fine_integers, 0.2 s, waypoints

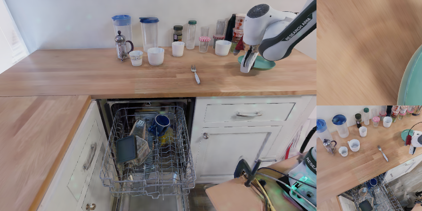R 503 -145 65, 28 -45 -85, 45 -72 53, 5. Camera -136 579 470, 76 -26 -60, -34 -94 -2
50325,-14548,6495,24994,7114,1990,526

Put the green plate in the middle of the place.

51042,-8936,6341,24699,8196,2288,0
